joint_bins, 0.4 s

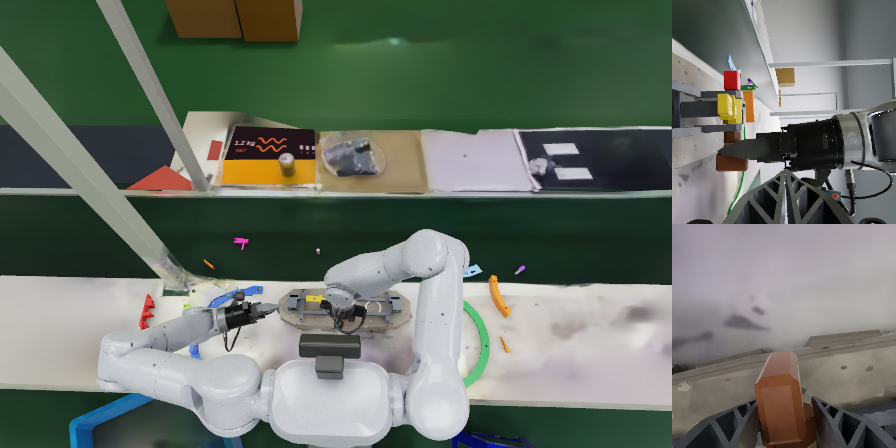R joints 19 -83 -50 -105 18 2 41, 292 -14 79, -4 1 -100, 20 98 0, 24. L joints 35 -16 23 -85 -118 25 -70, 295 184 160, 25 -97 -1, -2 -2 100, 0. Camera -124 -32 1317, 53 4 -85, 3 -100 -2

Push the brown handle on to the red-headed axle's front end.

128 128 128 128 128 129 127 122 128 128 128 128 128 128 128 0
